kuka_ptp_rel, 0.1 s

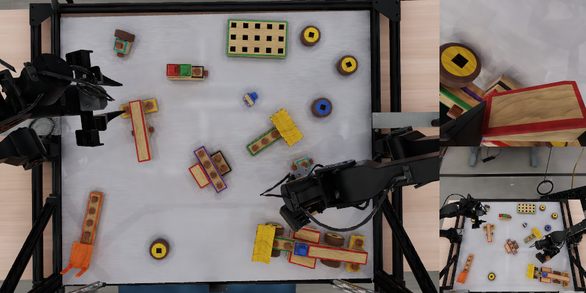R joints 18 83 44 -38 -30 79, -164 -232 66, -54 4 -84, 44 -84 -32, 63. L joints 28 60 55 -49 8 25, 106 204 194, 15 -60 -79, 99 5 15, 51. Camera 0 -11 858, 0 0 -100, -1 -100 0

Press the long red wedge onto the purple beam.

R: PTP_REL {A1 -2.35, A2 1.22, A3 0.94, A4 3.81, A5 -0.11, A6 -9.42}
R: GRIP(22.2)
L: PTP_REL {A1 1.23, A2 4.35, A3 2.15, A4 -4.29, A5 2.67, A6 9.50}
L: GRIP(51.4)
